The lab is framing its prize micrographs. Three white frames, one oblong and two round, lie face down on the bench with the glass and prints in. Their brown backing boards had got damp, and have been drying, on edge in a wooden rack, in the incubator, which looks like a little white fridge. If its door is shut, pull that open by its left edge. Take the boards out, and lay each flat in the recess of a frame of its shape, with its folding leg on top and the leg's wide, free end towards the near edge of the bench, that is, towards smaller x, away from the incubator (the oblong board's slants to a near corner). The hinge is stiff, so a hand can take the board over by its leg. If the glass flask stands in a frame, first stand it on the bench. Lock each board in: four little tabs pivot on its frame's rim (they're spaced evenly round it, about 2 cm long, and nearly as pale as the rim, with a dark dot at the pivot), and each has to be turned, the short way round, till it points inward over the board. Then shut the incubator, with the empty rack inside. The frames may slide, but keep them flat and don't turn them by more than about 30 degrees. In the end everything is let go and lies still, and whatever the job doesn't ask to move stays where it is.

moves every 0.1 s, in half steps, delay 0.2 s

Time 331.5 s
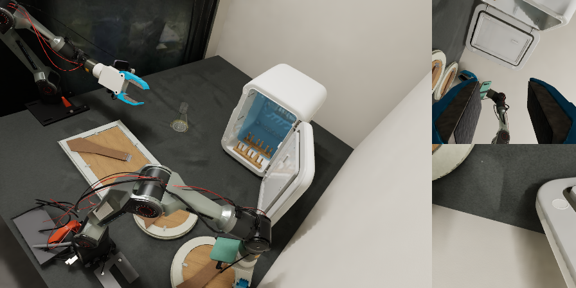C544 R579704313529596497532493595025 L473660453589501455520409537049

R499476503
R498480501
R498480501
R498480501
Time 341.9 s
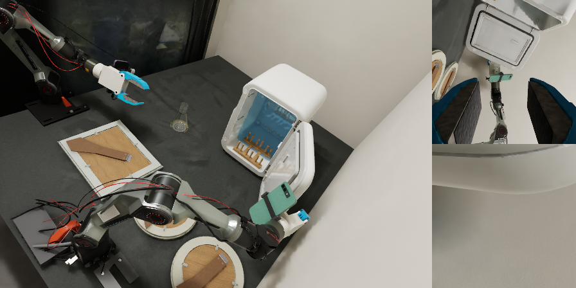C544 R622670353577541549535409522000 L473660453589501455520409537049

hold
R480504498
R460504500
R436506503499502503500
R424508503498502504500
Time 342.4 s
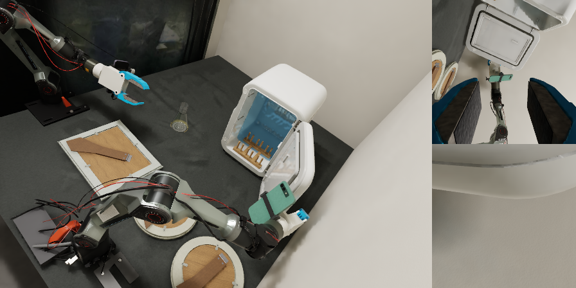C544 R620669354577541549535409523000 L473660453589501455520409537049

R446508496
R443510503496504505500
R434512508497506507500
R447512505497504507500
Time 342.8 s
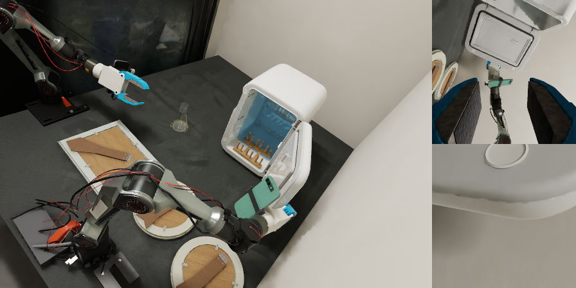C544 R609669355576543549535410524000 L473660453589501455520409537049

R442512520497502507500
R434514530498502508500
R443514526498502508500
R440516536496502509500
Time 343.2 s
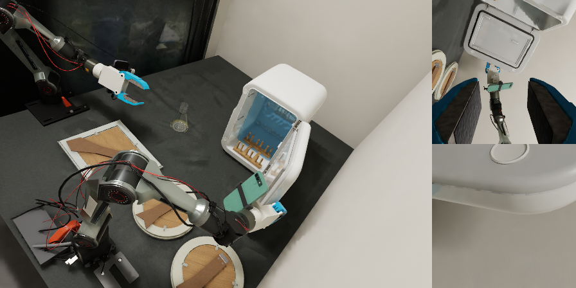C544 R600669356577545546538411524000 L473660453589501455520409537049

R435518543498502511500
R447518536496502509500
R443518545498502511500
R438518548498502511500
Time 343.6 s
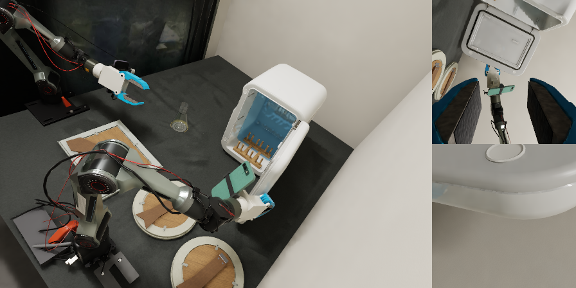C544 R591669361576547544540412525000 L473660453589501455520409537049

R453518537496504509500
R451518545496502509500
R448516552496500509500
R456516539498500508500
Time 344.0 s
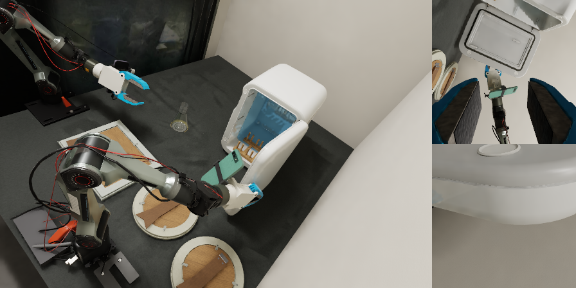C544 R582669369575551543543414526000 L473660453589501455520409537049

R458514546498498508500
R456514554495496508500
R464514544495496508500
R461514551496492505500
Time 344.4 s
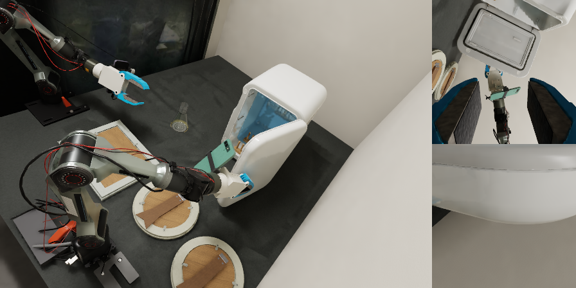C544 R575669377572553544546415527000 L473660453589501455520409537049

R459512559498488504500
R469510548497490502500
R466510555498486501500
R466510562500484500500
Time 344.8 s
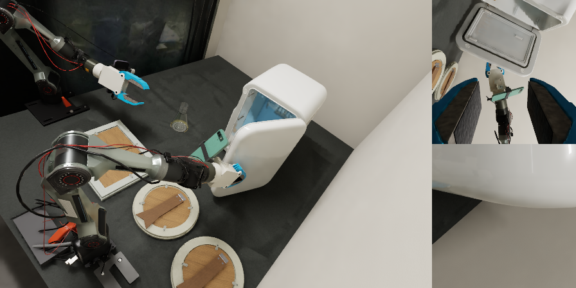C544 R569670386569555547546416531000 L473660453589501455520409537049

R474508549499488498500
R474508559499488498500
R476510567499488498500
R484512553500490500500
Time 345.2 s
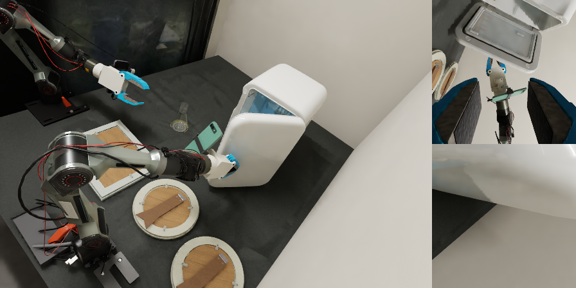C544 R563669395565554553543416534000 L473660453589501455520409537049

R488512560500492500500
R493510571500490500500
R497508559500494500500
R500508564502494499500
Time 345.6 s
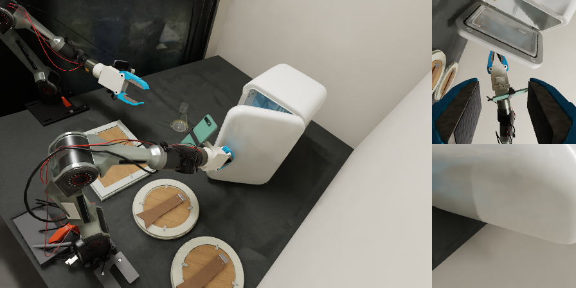C544 R560669405562553558539415536000 L473660453589501455520409537049

R504508571502494499500
R508508557
R513508562501496497500
R518506569
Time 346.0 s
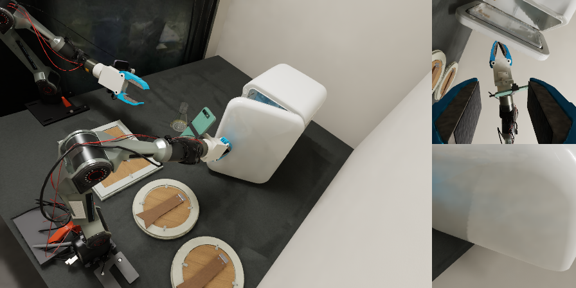C544 R558669416559552562537415537000 L473660453589501455520409537049

R519506556
R522506557502500499500
R524506556
R525508551500500496500
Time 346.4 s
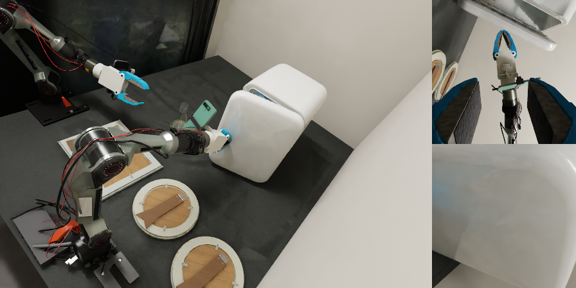C544 R559669427557551564535414537000 L473660453589501455520409537049

R524508546
R524508537
R522508531499502498500
R520508525
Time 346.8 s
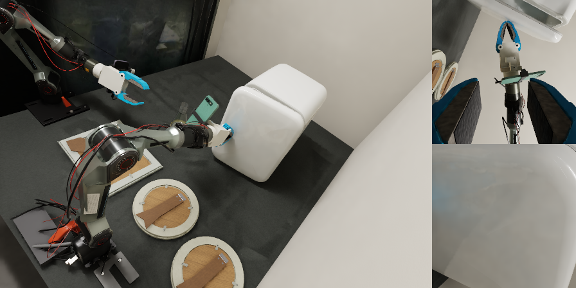C544 R561669435557550565534413537000 L473660453589501455520409537049

R521508522
R519508514
R517508513
R519508514
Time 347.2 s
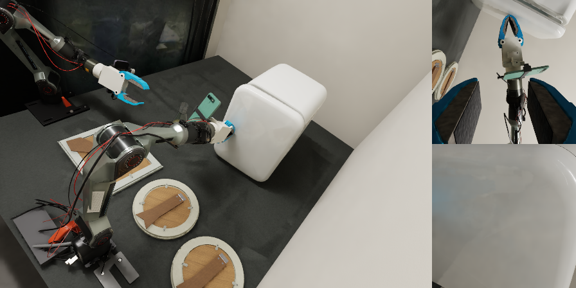C544 R562669439556550566533413537000 L473660453589501455520409537049

R519508514501502497500
R519508514
R519508514
R518508510
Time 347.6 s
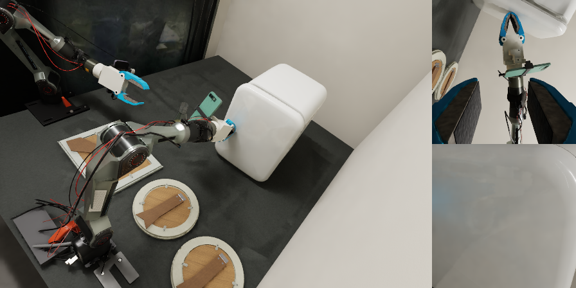C544 R563669441556550566534413537000 L473660453589501455520409537049

R515508505
R513508501
R514508500
R514508500
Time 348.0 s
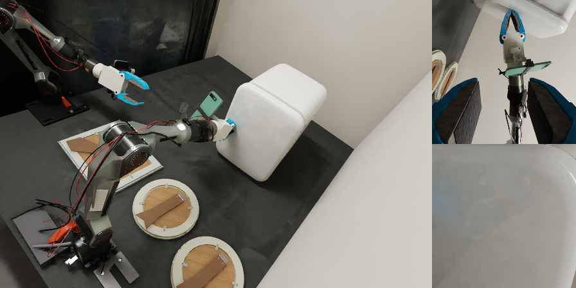C544 R564669443556549567533413536000 L473660453589501455520409537049

R514508500
R513508499
R511506498
R511506498
R510504496
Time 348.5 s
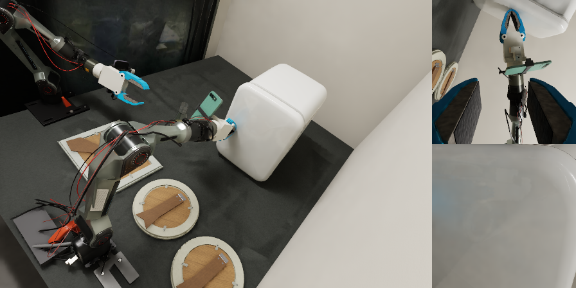C544 R564669443556549566533413537000 L473660453589501455520409537049

R510504496
R510506496
R508504497
R509504499
R509504499
R508504497
R508504497
R509504499
R494490483499502498514
R480476468499502498511
R467464455500502500525
R458450453502500499518
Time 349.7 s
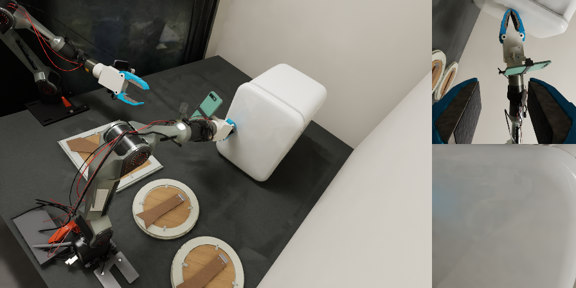C544 R564670443557550566533413537007 L473660453589501455520409537049

R457456454502498499509
R458472460
R467488471
R471492473498498504512
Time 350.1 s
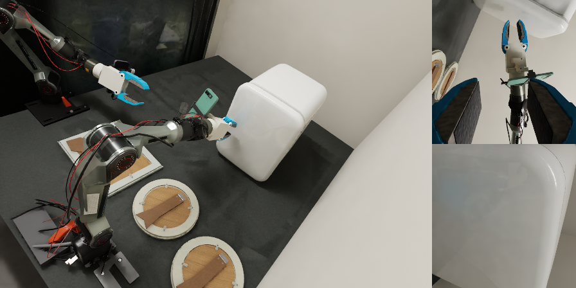C544 R560663437559548565532412536028 L473660453589501455520409537049

R472494475498498504512
R471494473498498504506
R474494474
R475496476
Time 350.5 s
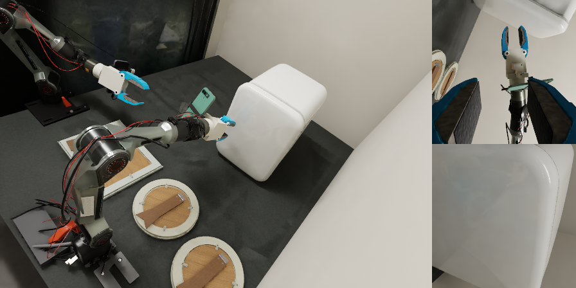C544 R557661434559548565532412536039 L473660453589501455520409537049

R476496477
R476496477
R478498481
R480500484
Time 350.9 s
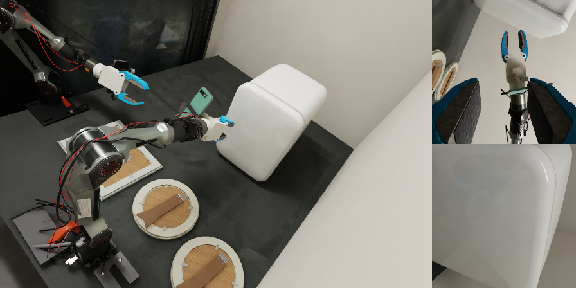C544 R555659431558548565532412536039 L473660453589501455520409537049

R485502488
R486502490
R486502490
R486502490
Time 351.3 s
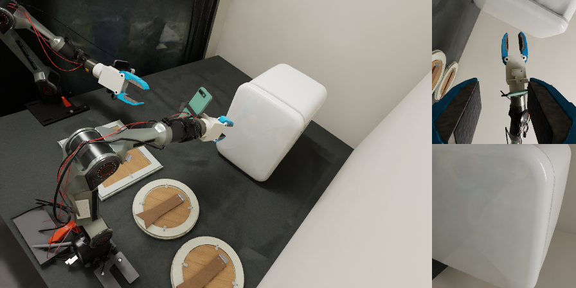C544 R554659430558548565532412536039 L473660453589501455520409537049

R489502493
R492502495
R496502498
hold
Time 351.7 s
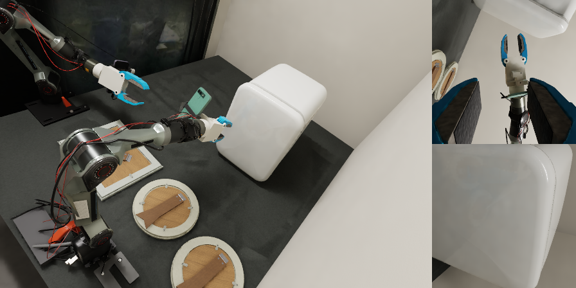C544 R553659429557549566532413537039 L473660453589501455520409537049

hold
hold
hold
hold
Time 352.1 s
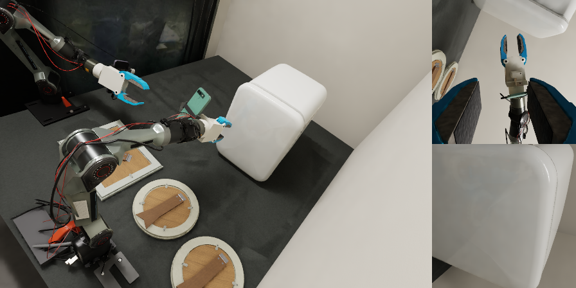C544 R552659429557549565532413537039 L473660453589501455520409537049

hold
hold
hold
hold
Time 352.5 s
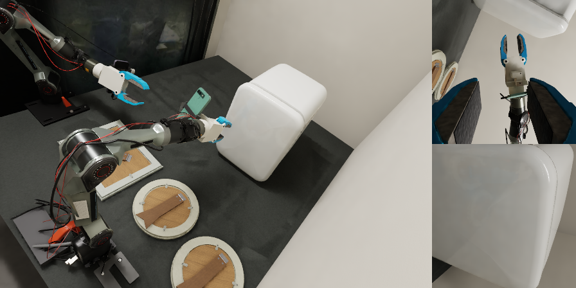C544 R552659429557549565532413537039 L473660453589501455520409537049

hold
hold
hold
hold
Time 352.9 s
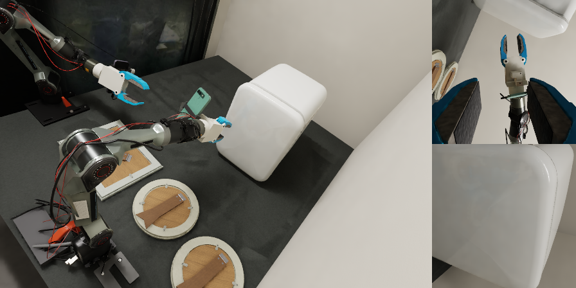C544 R552659429557549565532413537039 L473660453589501455520409537049

hold
hold
hold
hold
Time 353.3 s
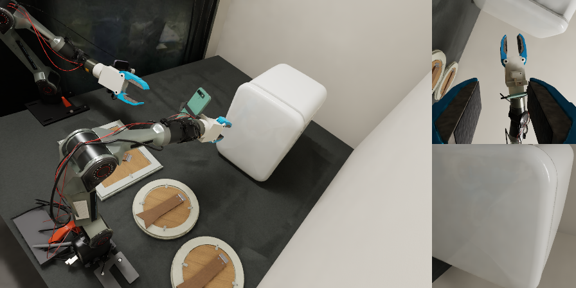C544 R552659429557549565532413537039 L473660453589501455520409537049

done
